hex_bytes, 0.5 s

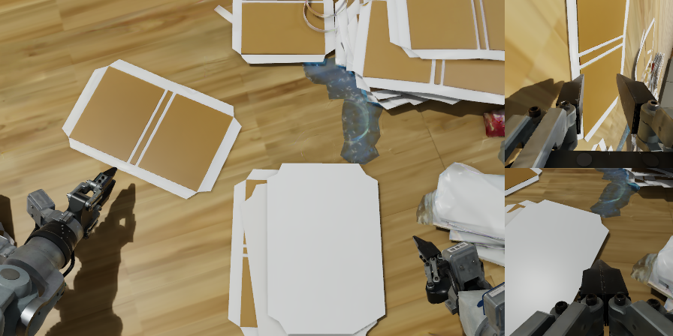R 254 1093 259, -35 59 73, 90 0 44, 0. L -237 1152 380, 37 50 78, 21 -87 45, 29. Camera 1209, 0 95 33, 100 0 0

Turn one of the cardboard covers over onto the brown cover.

7987478FE800800800FFF69484A7D780A6B38C39CD
